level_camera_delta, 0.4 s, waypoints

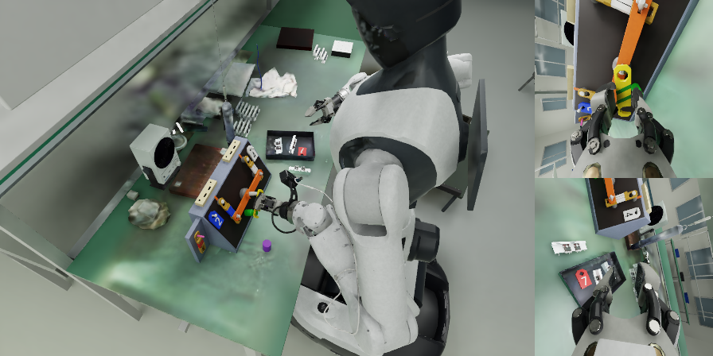R 169 794 922, -85 34 -41, -50 -77 39, 36. L -25 865 570, -72 44 54, 59 80 14, 25. Camera 995, 0 79 62, 100 0 0

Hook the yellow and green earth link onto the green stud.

R500500500500500500501 L494502503500500500475
